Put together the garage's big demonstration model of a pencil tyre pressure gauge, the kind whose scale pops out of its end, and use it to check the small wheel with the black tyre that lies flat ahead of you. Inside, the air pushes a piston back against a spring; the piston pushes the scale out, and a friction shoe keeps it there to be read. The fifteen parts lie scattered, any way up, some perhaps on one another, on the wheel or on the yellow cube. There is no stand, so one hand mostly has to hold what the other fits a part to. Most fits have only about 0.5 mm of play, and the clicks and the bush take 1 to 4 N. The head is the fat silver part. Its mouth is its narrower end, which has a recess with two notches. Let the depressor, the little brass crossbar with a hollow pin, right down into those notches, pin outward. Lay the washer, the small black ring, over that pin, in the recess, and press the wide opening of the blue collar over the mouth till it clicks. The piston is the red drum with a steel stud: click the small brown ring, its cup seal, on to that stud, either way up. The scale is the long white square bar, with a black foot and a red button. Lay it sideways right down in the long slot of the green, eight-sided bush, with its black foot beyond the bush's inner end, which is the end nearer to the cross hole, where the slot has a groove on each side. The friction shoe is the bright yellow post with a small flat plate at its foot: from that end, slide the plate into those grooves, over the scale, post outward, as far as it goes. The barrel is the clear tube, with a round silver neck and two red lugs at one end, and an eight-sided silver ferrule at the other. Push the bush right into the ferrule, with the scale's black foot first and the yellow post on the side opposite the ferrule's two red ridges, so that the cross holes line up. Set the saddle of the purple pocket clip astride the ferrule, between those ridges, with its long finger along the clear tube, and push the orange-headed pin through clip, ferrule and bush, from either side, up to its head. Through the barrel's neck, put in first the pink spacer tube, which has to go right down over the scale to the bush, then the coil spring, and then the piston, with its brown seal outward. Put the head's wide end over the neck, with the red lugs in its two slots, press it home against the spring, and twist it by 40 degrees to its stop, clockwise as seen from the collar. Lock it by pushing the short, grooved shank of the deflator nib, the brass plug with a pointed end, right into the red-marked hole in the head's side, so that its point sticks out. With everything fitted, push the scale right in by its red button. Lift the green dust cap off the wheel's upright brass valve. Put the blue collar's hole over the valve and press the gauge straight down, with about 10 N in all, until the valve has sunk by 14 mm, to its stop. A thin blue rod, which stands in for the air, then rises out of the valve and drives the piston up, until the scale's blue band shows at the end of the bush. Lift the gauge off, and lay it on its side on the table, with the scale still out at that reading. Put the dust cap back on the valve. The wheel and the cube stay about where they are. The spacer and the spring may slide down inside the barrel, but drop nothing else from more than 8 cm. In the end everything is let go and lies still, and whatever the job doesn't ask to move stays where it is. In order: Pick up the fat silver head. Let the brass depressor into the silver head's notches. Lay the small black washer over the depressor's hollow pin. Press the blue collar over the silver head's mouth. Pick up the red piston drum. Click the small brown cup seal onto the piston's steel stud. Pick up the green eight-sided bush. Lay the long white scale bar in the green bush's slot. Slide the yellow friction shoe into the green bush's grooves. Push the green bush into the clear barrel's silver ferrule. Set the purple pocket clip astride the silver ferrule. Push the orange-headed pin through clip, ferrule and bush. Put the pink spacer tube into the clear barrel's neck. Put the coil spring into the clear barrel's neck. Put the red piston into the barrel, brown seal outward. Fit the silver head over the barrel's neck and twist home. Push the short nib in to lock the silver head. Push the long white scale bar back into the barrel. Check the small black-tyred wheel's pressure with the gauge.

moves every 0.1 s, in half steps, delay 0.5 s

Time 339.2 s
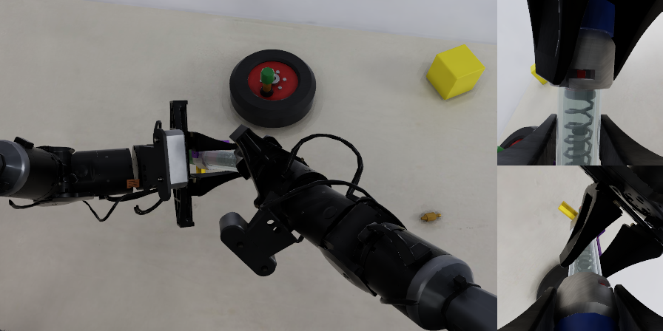C561 R503639328460564565443427537044 L500647334593528524504558419030

R493506497484516513490 L505494493
R493508497489510510490 L505496495
R494508499492510511490 L506494497
R494508499492510511490 L504494497
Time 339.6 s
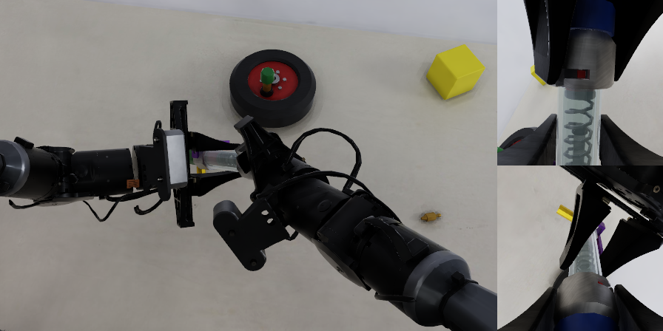C561 R503639328462568563454427550044 L501646333593527524504558419030

R494508499492510511490 L504494497
R494508499492510511490 L506494497
R494508499492510511490 L506494497
R494508499492510511490 L504494497
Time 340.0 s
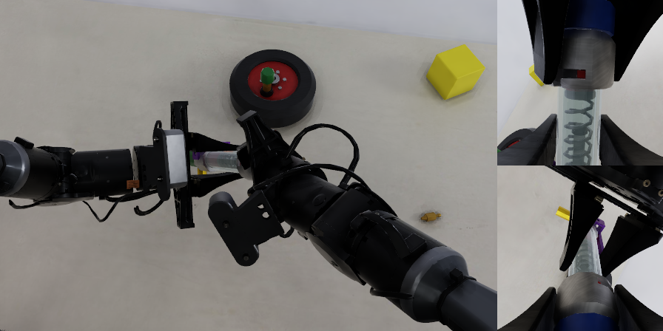C561 R503638328464570562455429554044 L501646333593528523504557418030

R501500492493512509490 L504494497
R508492485495516507490 L504494497506502501490
R508492485495516507526 L504494497506502501490
R506496487495516509526 L502496502
R503498493495512509522 L499502506505498503490
R507500495 L489510518501494506490
R507500495 L485514520499492506490
R507500495 L487514518499492506490
